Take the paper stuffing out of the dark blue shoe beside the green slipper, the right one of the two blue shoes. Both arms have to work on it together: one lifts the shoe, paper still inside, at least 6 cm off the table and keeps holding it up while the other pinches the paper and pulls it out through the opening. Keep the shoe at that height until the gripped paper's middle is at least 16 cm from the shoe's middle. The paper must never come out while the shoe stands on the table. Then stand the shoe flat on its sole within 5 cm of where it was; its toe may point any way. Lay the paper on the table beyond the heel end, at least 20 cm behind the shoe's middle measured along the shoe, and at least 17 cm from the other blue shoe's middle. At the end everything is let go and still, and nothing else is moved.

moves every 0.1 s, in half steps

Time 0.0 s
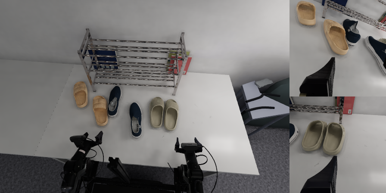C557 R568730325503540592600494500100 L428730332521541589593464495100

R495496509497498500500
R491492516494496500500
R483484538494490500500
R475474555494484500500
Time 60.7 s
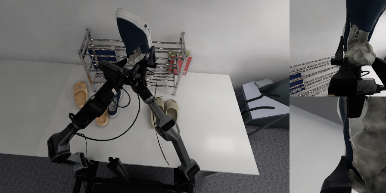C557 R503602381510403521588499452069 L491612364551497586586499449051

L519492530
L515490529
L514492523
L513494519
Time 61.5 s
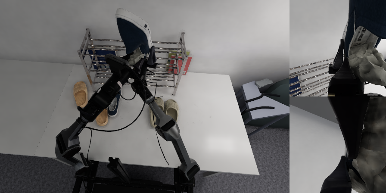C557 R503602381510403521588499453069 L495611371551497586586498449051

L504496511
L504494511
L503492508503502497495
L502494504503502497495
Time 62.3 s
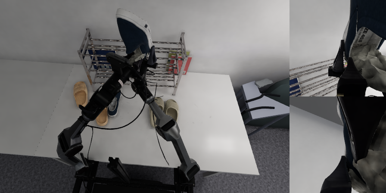C557 R504602381510403521588499453069 L496611372551496586586498449034

L499498502501500498490
L499498502501500498490
L499500502500500500490
L499500502500500500495
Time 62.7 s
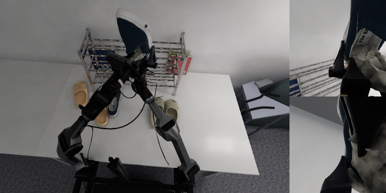C557 R504602381510403521588499453069 L496611372551496586586498449029

L499502502500500500495
L500502500500500500495
L500502500500500500505
hold
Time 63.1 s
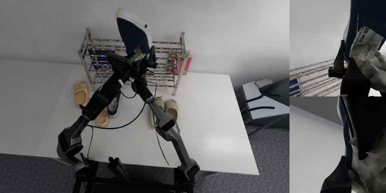C557 R504602381510403521588499453069 L496611372551496586586498449029

hold
hold
hold
L498496499
L498496499
L498496499
L498496499
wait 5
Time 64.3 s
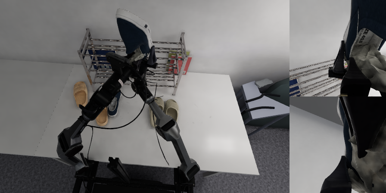C557 R504602381510403521588499453069 L496611372551495586586497449029

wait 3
L494504492
L487504481
L473506458
L463506436
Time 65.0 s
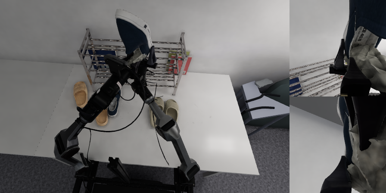C557 R503602381510403520588499453069 L493611369551496586586499449029

L462504437
L453502438
L448502438498498499500
L441504434500496500500
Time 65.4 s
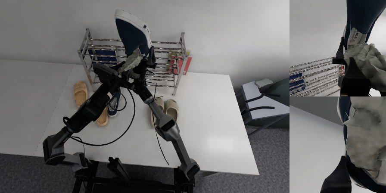C557 R503602381510403520588499453069 L487611359551495586586498449029

L456504453
L445500478500490500500
L433500497500486500500
L421500505499484502500
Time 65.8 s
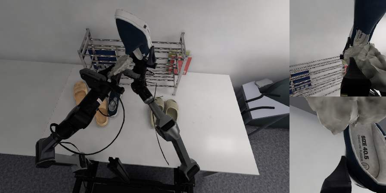C557 R503602381510403520588499453069 L477609354546494588588498453029

L437500506498488499500
L438522510495490503500
L440546511488494508500
L436560513484494510500
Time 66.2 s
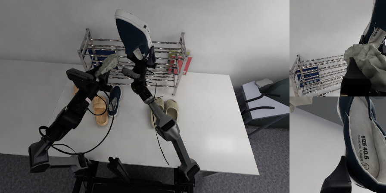C557 R503602381510403520588499453069 L463612356538497592592498462029

L458546506486498507500
R499502504497500500490 L475554502486502507500
R498504506495498503490 L480568501485502508500
R496506510492496503490 L479586503481504510500
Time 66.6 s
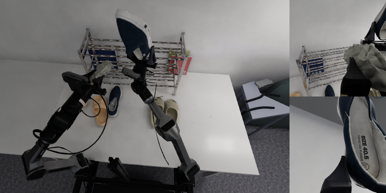C557 R503602382511403521588500453069 L456621357536507593593499464029

R496504507492496503490 L487568502483504507500
R492510512488494505490 L493568499485506505500
R489510509485490508490 L497576497483506507500
R489508509481486510490 L494586498481504507500
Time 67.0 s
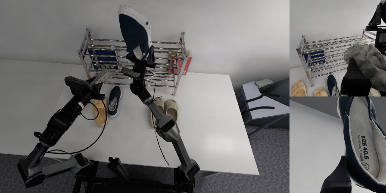C557 R503605385513405530590499457069 L453634357536519592593499464029

R492504506485488508490 L498570496485504505500
R495506506482490508490 L500570494486506504500
R495510506482488508490 L500576494486506504500
R491514508478486510490 L500586494482506505500
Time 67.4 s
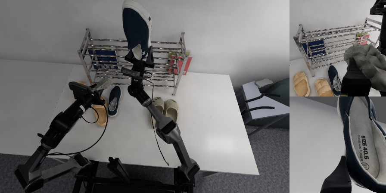C557 R502608388515410541593499463069 L451646357535529589593500463029

R492510503483488507490 L502568494486506504500
R492514503481488507490 L504568493486506504500
R493518502481488507490 L504572490487506502500
R493522502476486509490 L502584489486506504500
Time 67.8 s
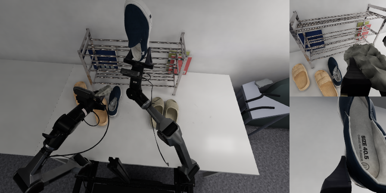C557 R500613391515417553595497469069 L451659356535538585592501462029

R494514498483490507490 L502564491490506502500
R494520495482488508490 L504564490490506502500
R492528493479488508490 L504570490489506501500
R491532495476486509490 L503578487487506502500
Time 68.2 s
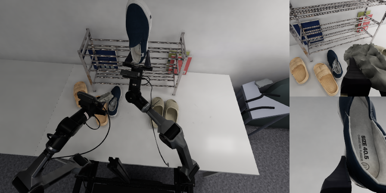C557 R499618392515424564597497474069 L450669355535544582592501460029

R491544492474486509490 L505584486487506502500
R491552489471486509490 L506584484489508501500
R493542486475488507490 L506568487492506501500
R493550483475488507490 L506566487492506501500
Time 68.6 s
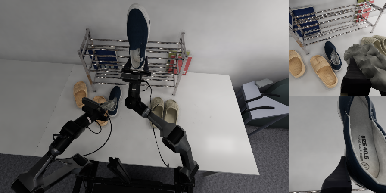C557 R497628393512438578598497482069 L450683352536552577590501457029

R493558481472486507490 L508566485493506499500
R493548481478488507490 L506556487494506500500
R493552478476488506490 L508552488496506499500
R491558474476488506490 L508548488496504499500
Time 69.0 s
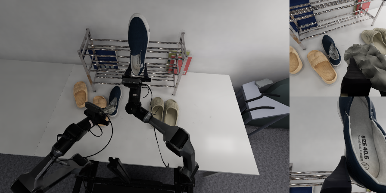C557 R496641391509455589599497488069 L450693350536557574589502455029

R491558474476488506490 L509546489496504499500
R491562471478488504490 L508542491496504499500
R492564469476488503490 L508538491496504499500
R492568466476488503490 L509538489496504499500
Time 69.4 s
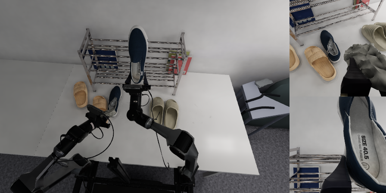C557 R495655388504471596600497495069 L450700349536560571589501454029

R494540473485490502490 L509526492
R494540473487492502490 L509522492
R497544470485492502490 L508522494498504499500
R496558465482490503490 L508526494497504500500
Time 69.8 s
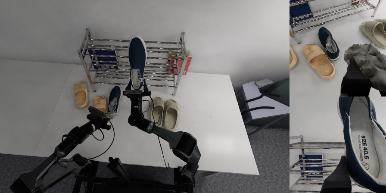C557 R495667385500484599600498499069 L451704348537562570588501453029

R495542472486492501490 L507522495
R495544472486492501490 L507520495
R497548470486492501490 L508518494497502497500
R496558465483490501490 L508520494
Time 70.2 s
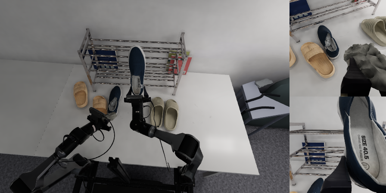C557 R495678381496497600600498504069 L451707347537563569588501452029

R497542470489492501490 L508516497
R497542470489492501490 L507514498498502499500
R498546469489492501490 L507510498
R498556466484490500490 L505510497
